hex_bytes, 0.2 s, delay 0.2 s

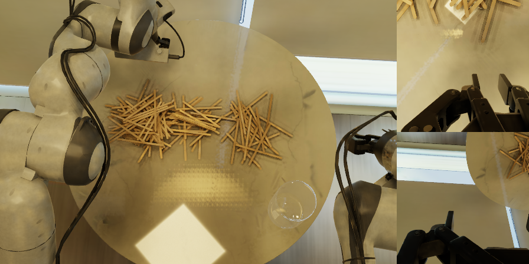R 366 969 326, 3 87 49, -100 2 3, 88. L -145 1271 679, 0 100 0, -99 0 13, 30. Camera 1374, 0 94 33, 100 0 0

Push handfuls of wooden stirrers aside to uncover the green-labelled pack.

8008008008008008000008107FC955800800800A88
